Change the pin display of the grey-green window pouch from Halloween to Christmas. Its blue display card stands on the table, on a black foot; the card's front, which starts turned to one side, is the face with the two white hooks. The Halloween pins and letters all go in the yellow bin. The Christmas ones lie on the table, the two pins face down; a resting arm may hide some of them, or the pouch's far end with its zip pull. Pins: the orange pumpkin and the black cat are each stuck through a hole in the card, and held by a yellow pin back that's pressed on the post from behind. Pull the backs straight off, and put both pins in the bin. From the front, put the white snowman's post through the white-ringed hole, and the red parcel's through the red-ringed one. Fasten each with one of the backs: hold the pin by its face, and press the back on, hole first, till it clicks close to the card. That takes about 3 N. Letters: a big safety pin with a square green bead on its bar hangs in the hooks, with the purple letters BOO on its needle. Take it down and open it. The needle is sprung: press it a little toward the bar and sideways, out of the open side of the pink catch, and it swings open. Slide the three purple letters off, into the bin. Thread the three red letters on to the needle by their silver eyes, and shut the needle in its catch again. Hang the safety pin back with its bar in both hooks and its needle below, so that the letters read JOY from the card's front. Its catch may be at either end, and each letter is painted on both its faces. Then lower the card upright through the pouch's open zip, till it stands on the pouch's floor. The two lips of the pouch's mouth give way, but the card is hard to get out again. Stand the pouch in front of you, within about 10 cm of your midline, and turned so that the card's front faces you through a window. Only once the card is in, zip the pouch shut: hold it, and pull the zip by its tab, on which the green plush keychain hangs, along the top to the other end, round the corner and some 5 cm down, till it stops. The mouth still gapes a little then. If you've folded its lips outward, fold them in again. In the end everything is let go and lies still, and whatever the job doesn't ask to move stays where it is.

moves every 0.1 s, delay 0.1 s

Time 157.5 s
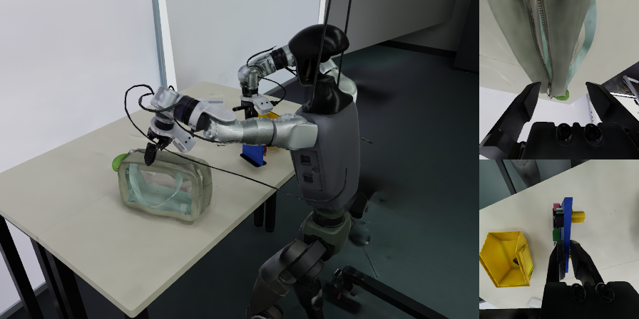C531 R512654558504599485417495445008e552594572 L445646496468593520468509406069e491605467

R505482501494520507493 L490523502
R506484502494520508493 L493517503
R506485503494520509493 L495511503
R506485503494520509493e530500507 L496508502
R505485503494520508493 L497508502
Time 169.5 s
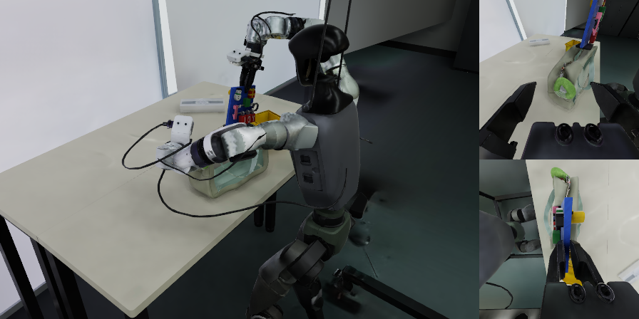C531 R504618546475594475425498567008e557579561 L471640506522535591597500476083e501606450

R500499502
R500499502
R500499502
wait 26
R492500500500503499493
R485500500500507499493
R485507499503507497493
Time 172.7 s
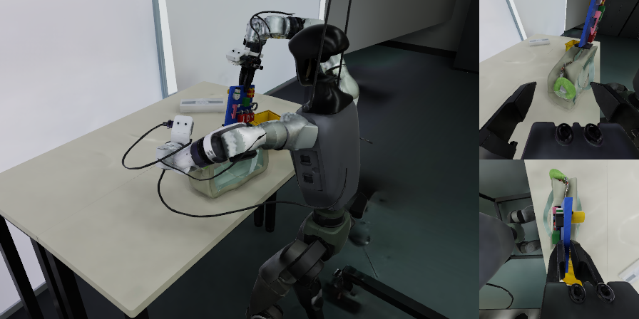C531 R503618546475593475427499568008e555579561 L471640506522535591597500476083e501606450

R490514499505504496493
R493519497507501494493
R493520496507501493493
R492521496508501492493
R493521496508501492493
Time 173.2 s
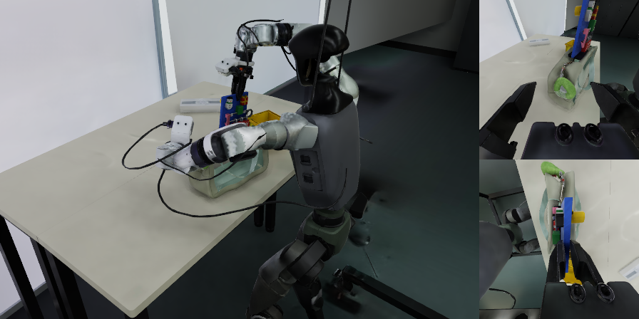C531 R498624543481597483429499571008e548581555 L471640506522535591597500476083e501606450

R495523498506501493493
R497526499504501495493
R498527502503501498493
R499527500
R501527498
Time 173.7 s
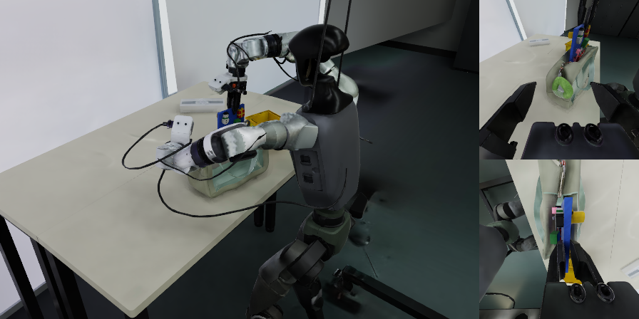C531 R496635543488599491430498572008e541585553 L471640506522535591597500476083e501606450

R501526497
R501526498
R501527497
R501528497
R501526497
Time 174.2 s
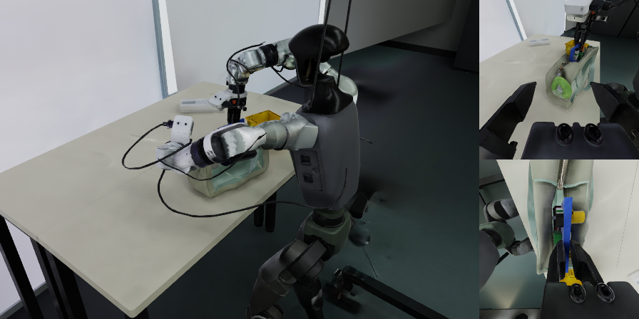C531 R496648543489599491431499572008e539591557 L471640506522535591597500476083e501606450

R500518496
R500516496
R500514496
R500513495
R500510495
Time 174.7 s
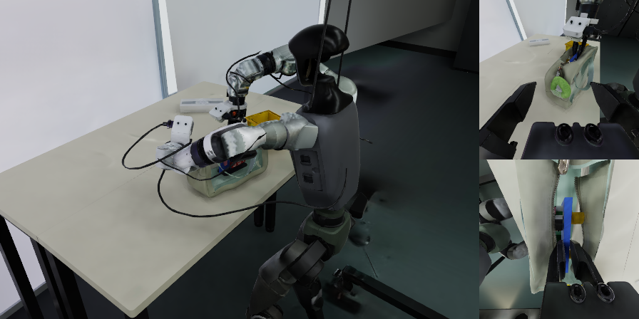C531 R496657544489599491431498572008e537596559 L471640506522535591597500476083e501606450

R500508495
R500506495
R501507495
R501507495
R501506495
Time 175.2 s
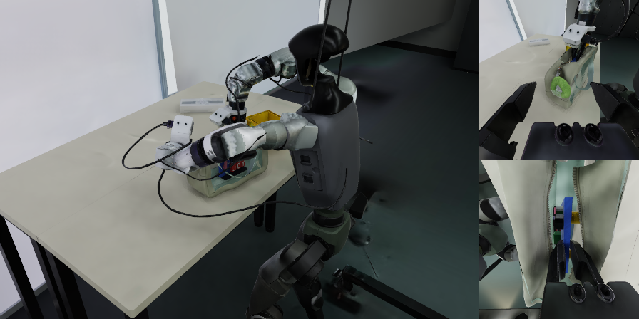C531 R496660544488599492431498572008e537599560 L471640506522535591597500476083e501606450

R501503494e498506502
R501502494e499505501
R501501495
R501502495
R501502495
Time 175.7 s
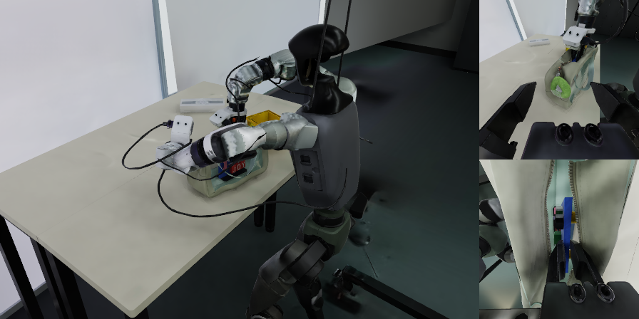C531 R496661544488599491431498573008e536600560 L471640506522535591597500476083e501606450

R501502495
R501502496
R501502496
R501501497
R501501497
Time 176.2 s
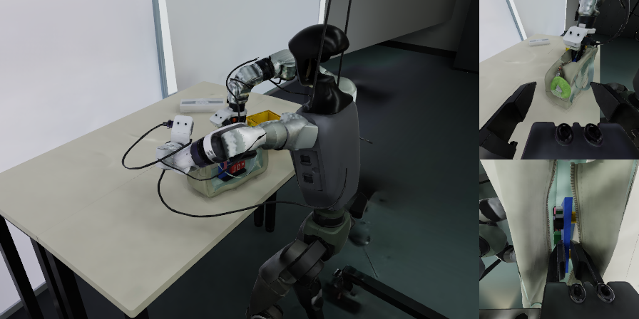C531 R496661543488599492431497572008e536600560 L471640506522535591597500476083e501606450

R500501499
R500500500500500500493
R500500500500501500514
R500500500500501500510
R501500500500501500507
hold
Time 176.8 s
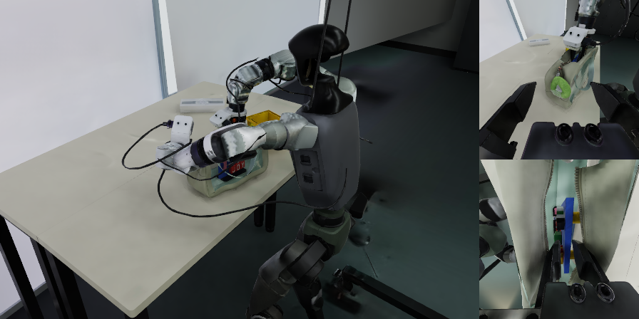C531 R496661543488599491430497572017e536600560 L471640506522535591597500476083e501606450

hold
hold
R501480500
R501461501
R497450498500501501500
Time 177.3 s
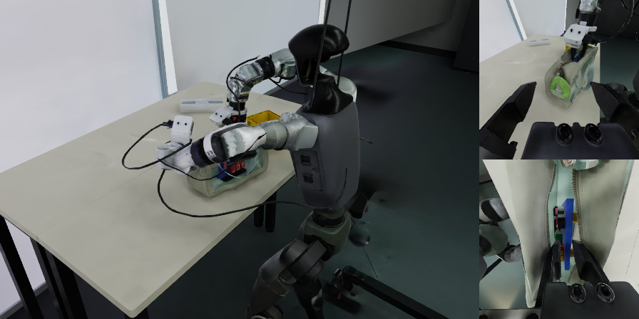C531 R496657542488599491430498572017e537598559 L471640506522535591597500476083e501606450

R494451498500502501500
R484470489497504503500
R475486483496506505500
R473496481495507506500
R475496485495507507500
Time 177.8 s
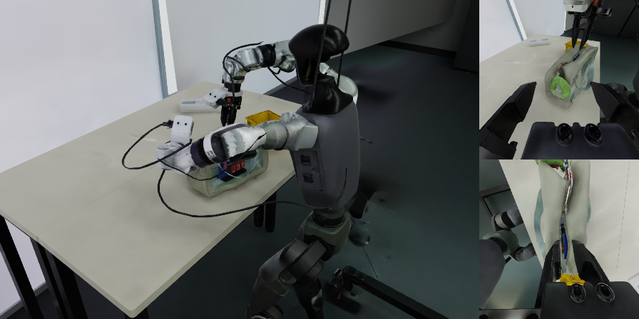C531 R491643536484598487432498574017e536591552 L471640506522535591597500476083e501606450

R480497488496506506500
R484498490497505504500
R487498492498504503500
R489498495498504503500
R490498497499503503500
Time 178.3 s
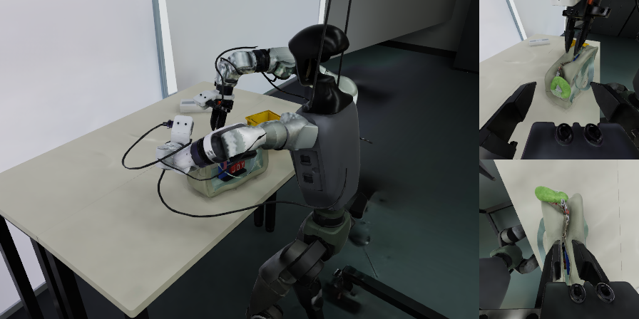C531 R484643529477596483437499578017e533594545 L471640506522535591597500476083e501606450

R491498498499503503500
R491499498499502502500
R493499500
R495502502
R497503507503502502500
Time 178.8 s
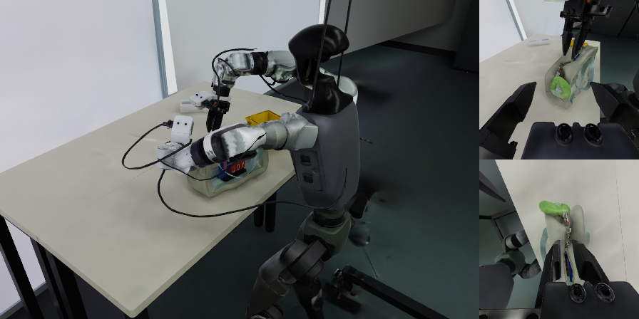C531 R481642526475595479438501579017e532596542 L471640506522535591597500476083e501606450

R498503507503502501500
R500502504
R499501504
R499501504
R499500505
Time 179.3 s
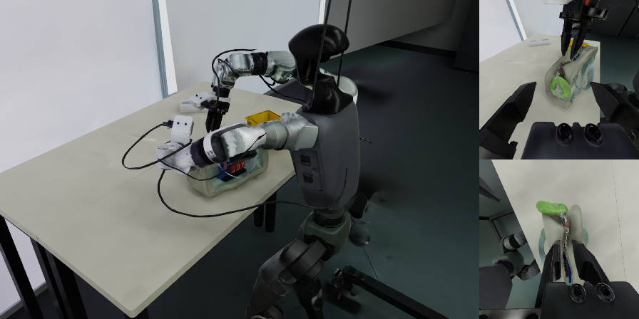C531 R480643526474595480439500579017e532596542 L471640506522535591597500476083e501606450

R499500504
R499500503
hold
hold
hold
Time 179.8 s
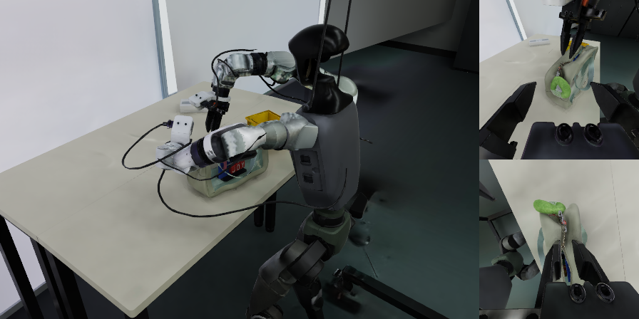C531 R480643527474595481440499580017e531596542 L471640506522535591597500476083e501606450

R500505500
R500509499
R501511497
R501509495
R501506496
